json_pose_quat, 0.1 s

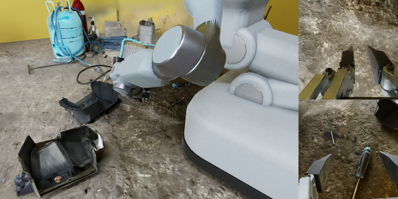R 310 -309 214, 13 72 -68, 98 -18 0, 70. L 262 196 142, 29 -59 -75, -92 -40 -4, 20. Camera -345 839 690, 57 -64 -52, -75 -66 0
{"right": {"position": [0.310, -0.309, 0.214], "rotation": [0.254, -0.703, -0.589, -0.306], "gripper": 0.070}, "left": {"position": [0.262, 0.196, 0.142], "rotation": [0.176, 0.780, -0.518, 0.304], "gripper": 0.020}}

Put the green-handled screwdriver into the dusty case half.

{"left": {"position": [0.263, 0.117, 0.139], "rotation": [0.173, 0.756, -0.573, 0.266]}}
